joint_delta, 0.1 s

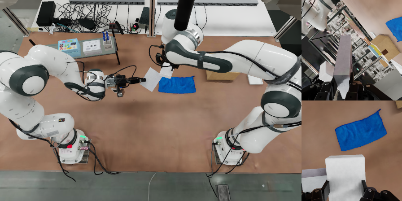R joints 58 2 -6 -103 -1 104 72, 353 -84 368, -1 -3 -100, -34 -94 4, 59. L joints 11 8 -46 -150 -125 109 -66, 333 55 270, 9 -100 1, 64 4 -77, 25. Camera -204 25 1159, 40 -2 -91, 1 -100 2

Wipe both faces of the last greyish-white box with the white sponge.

R478464482458501522404461 L490498509499501508688475
